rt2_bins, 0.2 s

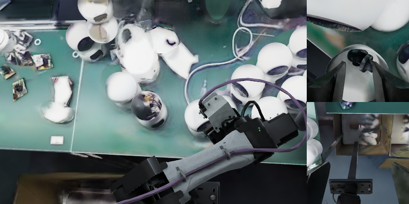R 279 -391 311, 49 -1 -87, -2 -100 0, 87. L 143 211 64, 37 34 -87, 66 -75 -1, 38. Camera -2 215 1060, 23 19 -95, 4 -98 -18

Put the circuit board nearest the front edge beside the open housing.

0 128 128 128 128 128 128 0 128 129 142 107 116 129 149
